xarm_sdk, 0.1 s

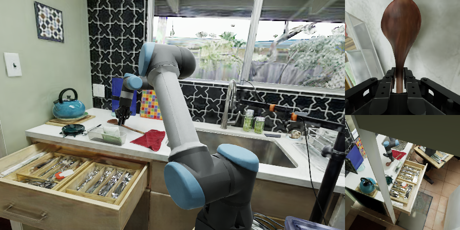R 749 -139 335, -4 26 -96, 11 -96 -26, 15. Camera -123 483 703, 59 -76 -27, -78 -62 7
arm.set_servo_cartesian([748.9, -138.6, 335.4, -164.8, 0.3, 6.5])
arm.set_gripper_position(147)

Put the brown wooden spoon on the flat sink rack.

arm.set_servo_cartesian([706.7, -227.6, 327.8, -164.8, 0.2, -1.0])
arm.set_gripper_position(0)
